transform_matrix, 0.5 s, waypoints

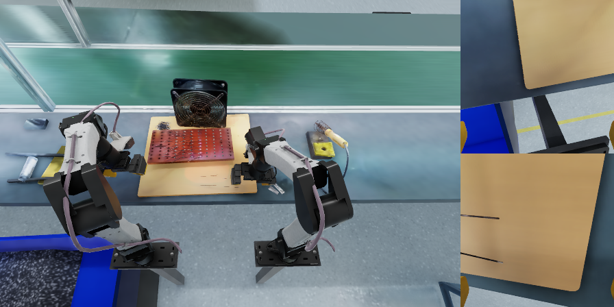R 237 -119 42, 2 19 -98, 6 -98 -19, 94. L 234 293 126, -2 -21 -98, -6 -98 21, 94. Camera -160 -25 872, 53 -3 -85, -2 -100 2
right matrix: 0.998 0.063 0.015 0.237 0.059 -0.981 0.187 -0.119 0.026 -0.186 -0.982 0.042; gripper: 0.094
left matrix: 0.998 -0.056 -0.017 0.234 -0.059 -0.976 -0.208 0.293 -0.005 0.208 -0.978 0.126; gripper: 0.094

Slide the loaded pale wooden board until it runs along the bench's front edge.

right matrix: 0.999 0.031 -0.029 0.242 0.036 -0.980 0.194 -0.114 -0.022 -0.195 -0.981 0.024
left matrix: 0.998 -0.057 -0.017 0.234 -0.059 -0.976 -0.208 0.293 -0.005 0.208 -0.978 0.126
